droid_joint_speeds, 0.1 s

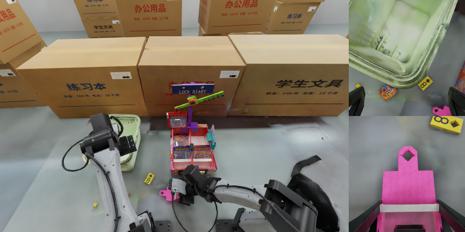R joints 51 79 27 -2 -21 -29, 141 73 33, 6 65 -75, 100 -7 2, 64. L joints 24 73 88 -78 1 2, 248 311 273, 41 17 -89, 38 -92 0, 98. Camera -71 69 822, 68 1 -73, -1 -100 -2

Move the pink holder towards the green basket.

[0.00, 0.06, -0.04, 0.08, 0.00, 0.00, 0.47, 0.00, 0.00, 0.00, 0.00, 0.00, 0.00, 0.00]
